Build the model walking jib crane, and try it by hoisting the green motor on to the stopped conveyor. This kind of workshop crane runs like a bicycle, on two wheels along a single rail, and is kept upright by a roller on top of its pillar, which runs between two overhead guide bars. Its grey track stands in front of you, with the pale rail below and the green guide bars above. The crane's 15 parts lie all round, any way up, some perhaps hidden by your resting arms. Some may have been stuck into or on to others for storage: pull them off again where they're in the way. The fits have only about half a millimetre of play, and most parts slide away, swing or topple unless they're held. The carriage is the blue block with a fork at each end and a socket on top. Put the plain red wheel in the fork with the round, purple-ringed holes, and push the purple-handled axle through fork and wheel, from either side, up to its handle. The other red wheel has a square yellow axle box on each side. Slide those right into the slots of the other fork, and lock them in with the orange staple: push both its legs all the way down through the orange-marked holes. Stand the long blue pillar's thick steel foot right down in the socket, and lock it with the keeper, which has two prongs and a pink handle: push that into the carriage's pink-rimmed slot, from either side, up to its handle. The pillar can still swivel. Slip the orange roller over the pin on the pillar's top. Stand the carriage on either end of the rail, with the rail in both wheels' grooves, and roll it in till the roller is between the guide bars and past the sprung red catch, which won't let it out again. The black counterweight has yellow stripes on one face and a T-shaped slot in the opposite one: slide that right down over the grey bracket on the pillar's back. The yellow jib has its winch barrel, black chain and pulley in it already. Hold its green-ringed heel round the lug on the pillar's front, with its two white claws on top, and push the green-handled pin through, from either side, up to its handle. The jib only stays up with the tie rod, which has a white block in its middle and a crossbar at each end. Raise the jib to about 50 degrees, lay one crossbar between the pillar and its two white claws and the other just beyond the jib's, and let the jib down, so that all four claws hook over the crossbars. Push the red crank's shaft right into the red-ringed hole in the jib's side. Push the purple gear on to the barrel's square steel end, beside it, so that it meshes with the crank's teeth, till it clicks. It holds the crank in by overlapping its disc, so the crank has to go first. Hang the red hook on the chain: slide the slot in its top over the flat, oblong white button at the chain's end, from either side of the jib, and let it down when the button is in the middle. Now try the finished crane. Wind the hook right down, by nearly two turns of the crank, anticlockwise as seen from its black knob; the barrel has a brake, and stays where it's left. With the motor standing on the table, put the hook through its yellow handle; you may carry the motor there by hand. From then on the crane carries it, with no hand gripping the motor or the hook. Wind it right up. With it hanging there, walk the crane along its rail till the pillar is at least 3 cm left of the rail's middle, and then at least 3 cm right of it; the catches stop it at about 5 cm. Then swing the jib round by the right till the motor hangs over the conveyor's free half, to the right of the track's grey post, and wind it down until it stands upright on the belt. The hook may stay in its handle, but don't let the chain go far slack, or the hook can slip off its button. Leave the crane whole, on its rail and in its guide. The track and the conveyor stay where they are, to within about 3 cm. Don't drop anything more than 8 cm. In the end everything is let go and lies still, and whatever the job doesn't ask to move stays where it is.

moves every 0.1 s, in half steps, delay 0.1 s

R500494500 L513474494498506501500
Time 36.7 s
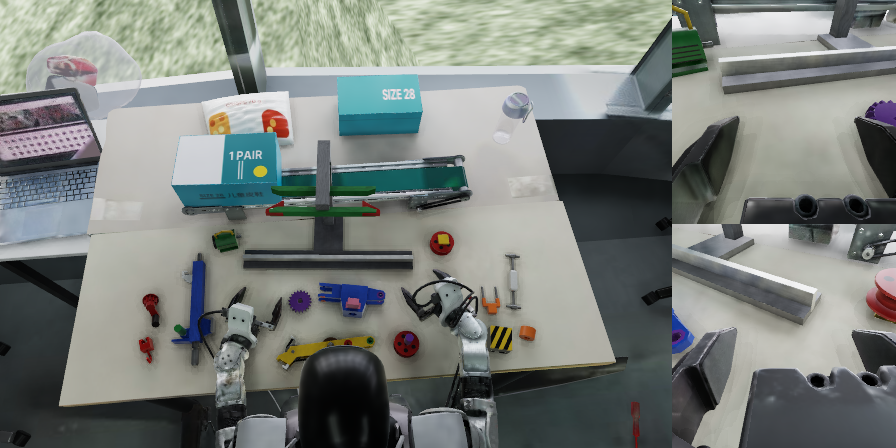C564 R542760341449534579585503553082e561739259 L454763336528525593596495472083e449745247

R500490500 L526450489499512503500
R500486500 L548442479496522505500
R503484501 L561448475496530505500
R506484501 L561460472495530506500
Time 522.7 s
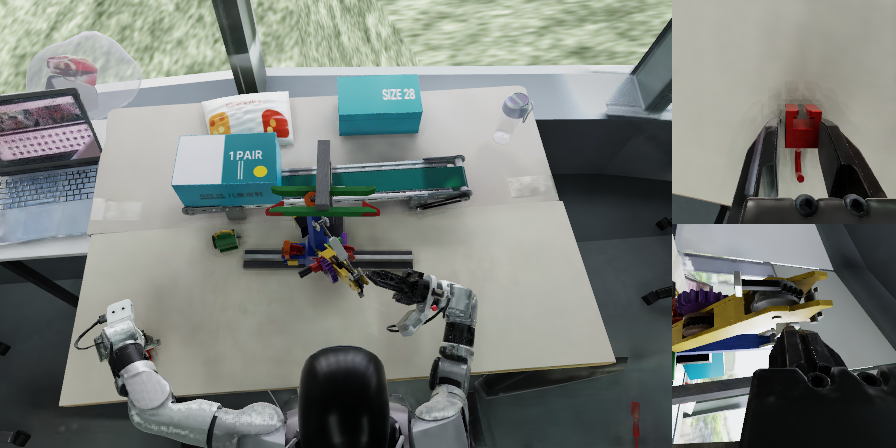C564 R511707328406474522522404481000e551735284 L391764305494598518592499538022e423702270

L484500480493496505490
L483498483495498506490
L482498481495496506490
L484500480493496505490
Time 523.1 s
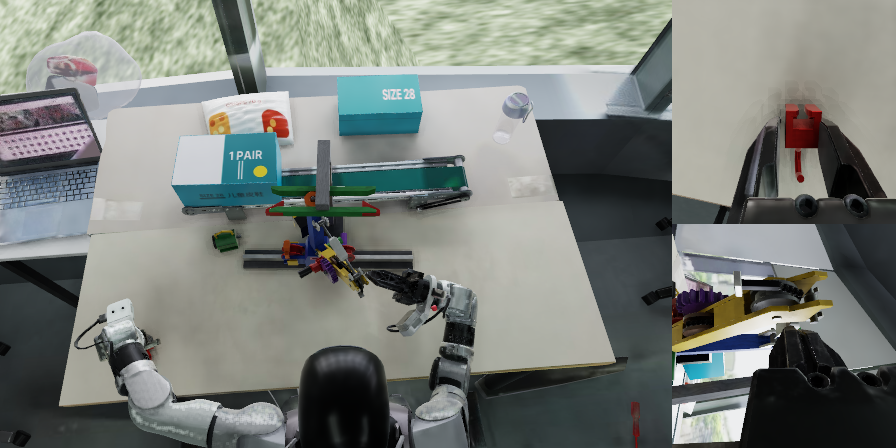C564 R511707328406474522522404481000e551735284 L391764305494598518592499538022e423702271

L484498480495496506490
L484498480495496506490
L486498480493498505490
R499500498 L497472485501502502490
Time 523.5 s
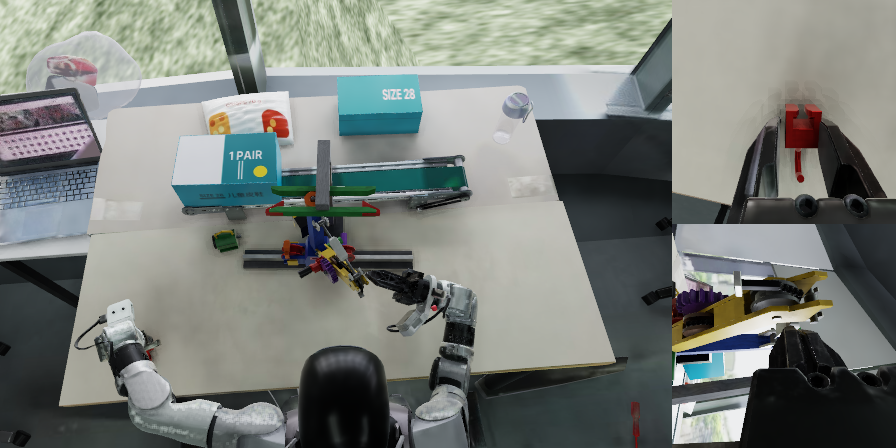C564 R511707328406474522522404481000e551735284 L391764305493598517592500538022e423700269

R495500496 L507448485504506499490
R494500495 L536448492514514493490
R492504496 L559460498521522488490
R496504498 L571470504527526483490
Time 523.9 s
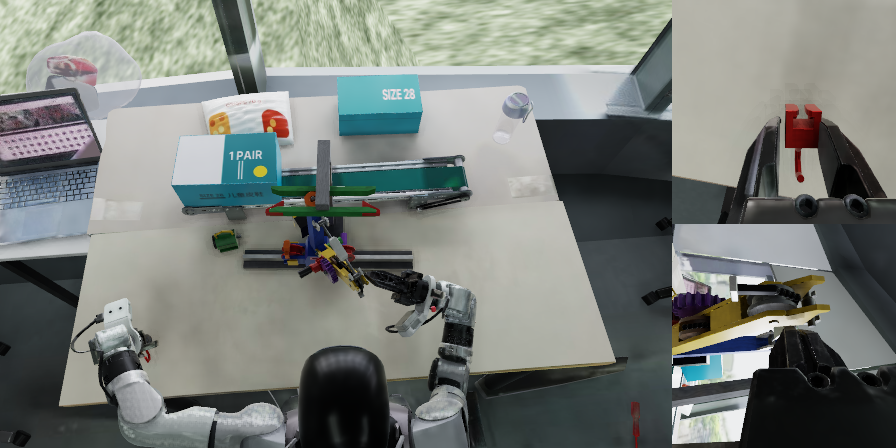C564 R510707327406473521523405480000e551736284 L394757304497597524594495533022e422695264

R497506499 L578472514534528482490
R500506500 L576478511531526481490
R500506500 L572478506531524481490
R500506500 L570478503529524482490
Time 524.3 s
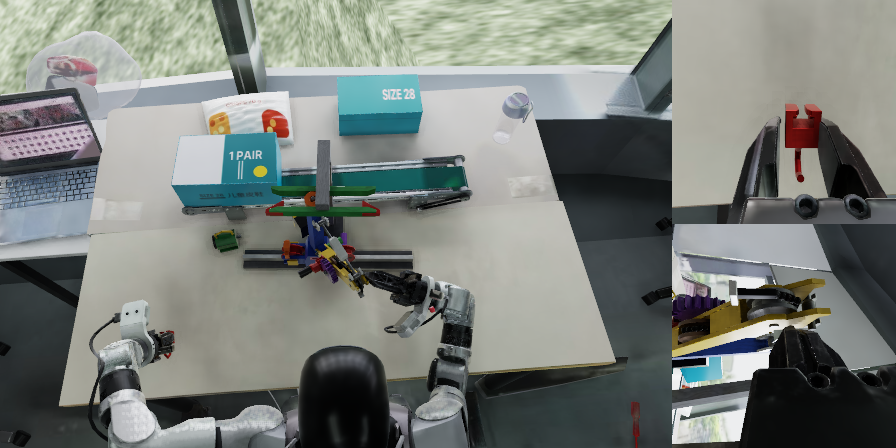C564 R510707327406473521523405480000e550736284 L409751307514590541597479513022e424686256

R500504500 L567478498530524484490
R500504500e514498493 L565480499530524484490
Re515498494 L566478500530524484490
R497506499 L564478502530524484490
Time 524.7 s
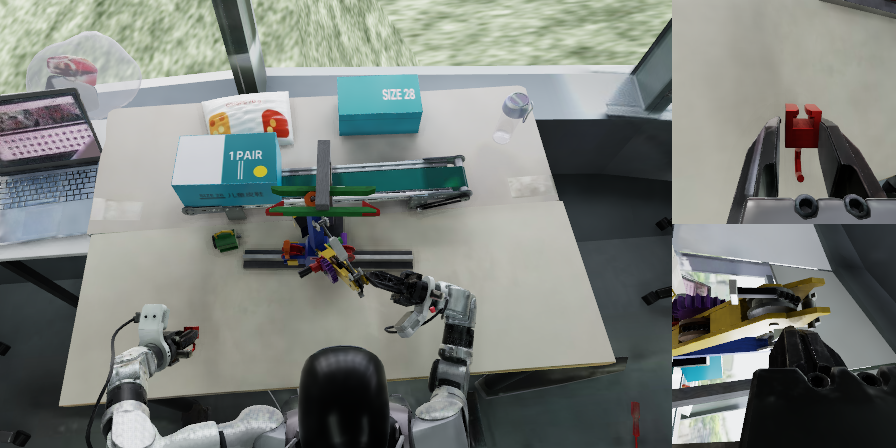C564 R510707327406473522522405480000e551736283 L423747309532578554594467492022e426682252

L563476500530522484490
L562478498530522484490
L562478498529522485490e498510487
L562478498529524485490e496514491
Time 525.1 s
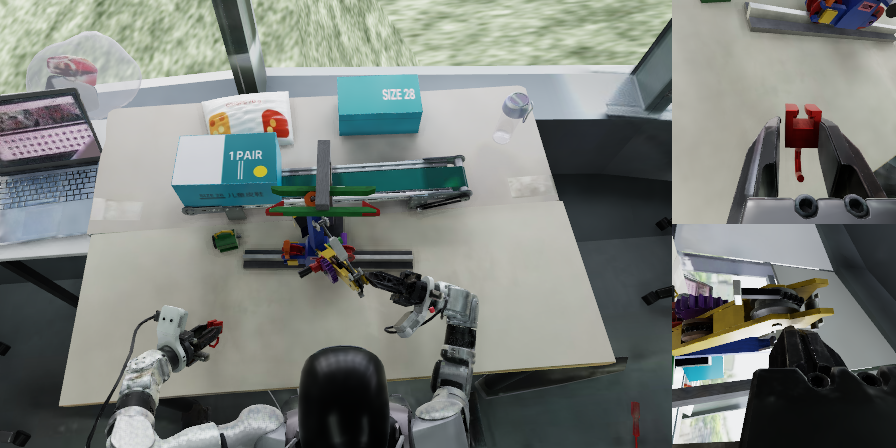C564 R510707327406474522522404480000e552736283 L438740312552558563585460467022e426683251

L564484494526526485490
Re514496495 L566492490523524484490
Re517496496 L568484497527524483490
L568480499530524484490
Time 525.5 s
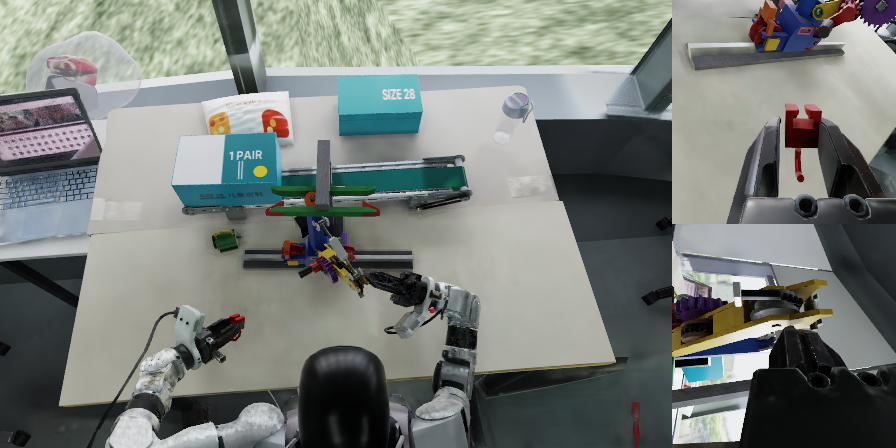C564 R510707327406474522522405480000e553736283 L449737313565543563576459449022e425685251

L568480499530526484490
L568480499530526484490
L567480498530526484490
L567478498530526484490
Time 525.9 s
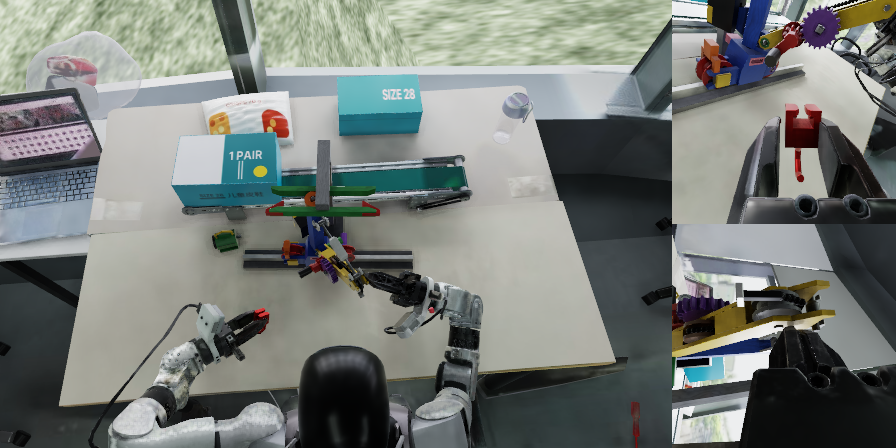C564 R509707327406474522522404480000e554735282 L464731314581520556559464428022e422691257

L568478499530524484490
Re514496495 L568478499530524484490
Re517494496 L566478500531524486490
L566478503533524484490
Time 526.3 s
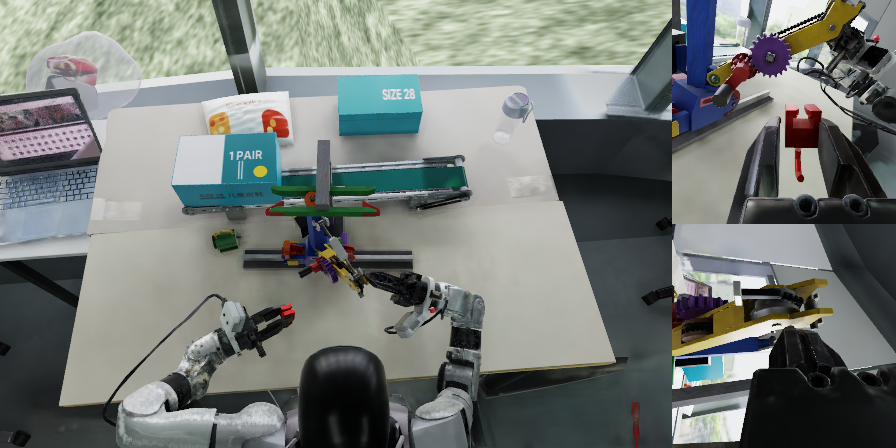C564 R510707327406474522522404480000e555735282 L476727314589502546544471415022e422697264

L567478505534524486490
L562480506531522488490
L553484507528518491490
L543488506521516492490
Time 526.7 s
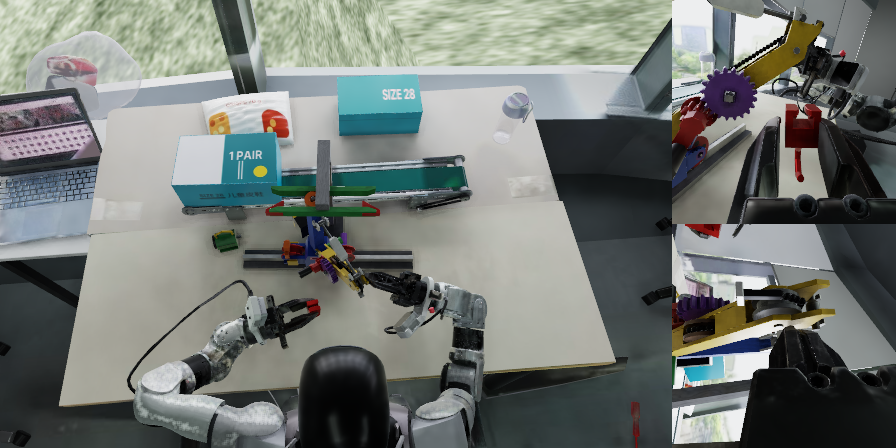C564 R510707327406474522522404480000e556734282 L490722316594484529527485405022e424706274

L527494503514510495490
Re515494497 L521496505509506499490
Re517492496 L519500506507504500490
L522500507504504499490
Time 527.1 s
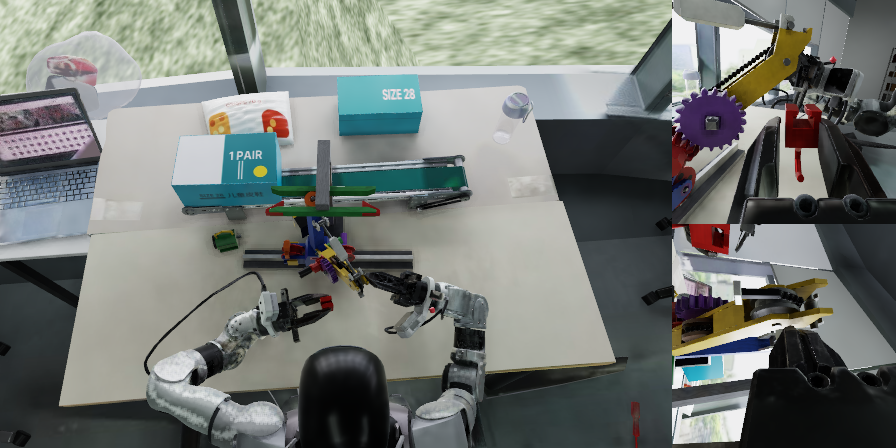C564 R510707327406474522522404480000e557734281 L494721317595479523521491403022e427709278

L516502506
L515502504503502501490
L515502504
L515502504506502501490
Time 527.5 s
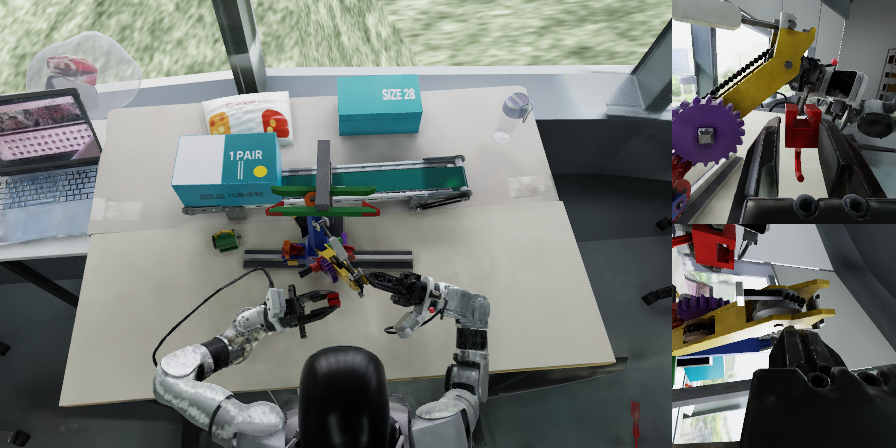C564 R510707327406474522522404480000e558734281 L498721318595478521520492402022e428711281

L513502505
Re512494496 L508502502
Re512494496
hold
